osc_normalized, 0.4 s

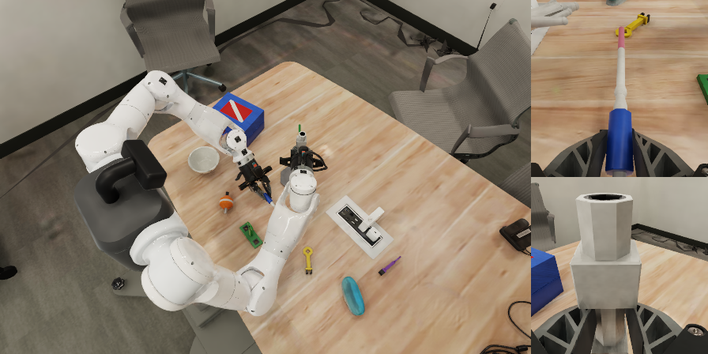R 550 12 218, 62 71 -34, 75 -66 0, 22. L 387 -2 52, 1 -80 -60, -100 -1 0, 18. Camera 44 -447 1146, 31 41 -86, 79 -61 0

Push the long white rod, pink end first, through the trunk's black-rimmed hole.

[0.000, 0.000, 0.000, 0.000, 0.000, 0.000, 1.00, -0.003, 0.000, 0.046, 0.000, 0.000, 0.000, 1.00]
